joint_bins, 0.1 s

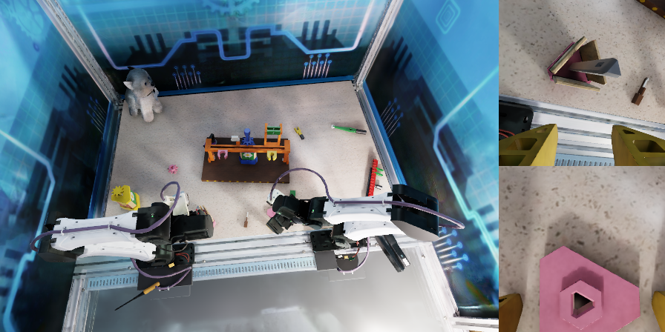R joints 68 64 18 -17 12 22, 115 -107 13, 35 35 -87, 70 -71 0, 87. L joints -90 49 50 -81 -22 -105, 64 171 163, 38 -16 -91, 25 -93 27, 34. Camera -185 9 982, 46 -2 -89, -9 -100 -2

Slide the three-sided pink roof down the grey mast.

128 128 128 128 128 128 128 128 128 128 128 128 128 95
